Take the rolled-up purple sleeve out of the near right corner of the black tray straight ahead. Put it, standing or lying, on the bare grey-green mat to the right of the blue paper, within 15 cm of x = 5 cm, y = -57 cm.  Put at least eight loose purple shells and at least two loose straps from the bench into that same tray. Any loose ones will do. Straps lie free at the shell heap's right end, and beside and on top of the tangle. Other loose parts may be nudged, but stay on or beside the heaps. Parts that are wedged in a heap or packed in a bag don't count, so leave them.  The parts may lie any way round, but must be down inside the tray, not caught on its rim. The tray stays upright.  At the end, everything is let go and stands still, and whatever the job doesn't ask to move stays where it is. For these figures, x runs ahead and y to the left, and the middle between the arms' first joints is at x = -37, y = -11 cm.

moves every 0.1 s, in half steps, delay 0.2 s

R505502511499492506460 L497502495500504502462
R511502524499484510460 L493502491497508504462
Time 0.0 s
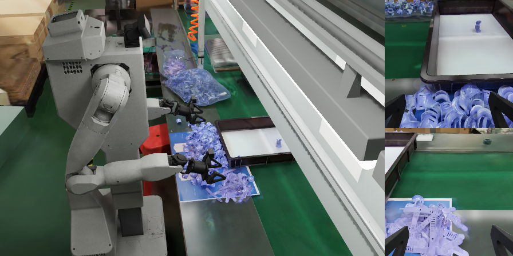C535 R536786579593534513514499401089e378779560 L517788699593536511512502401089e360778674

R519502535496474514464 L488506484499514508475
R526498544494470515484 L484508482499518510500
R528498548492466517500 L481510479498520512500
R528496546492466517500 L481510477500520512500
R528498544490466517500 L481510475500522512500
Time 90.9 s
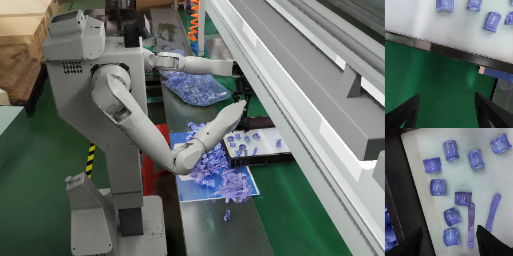C535 R562793668503593537599501488058e485766574 L576793734515593465408500460059e460735751

done
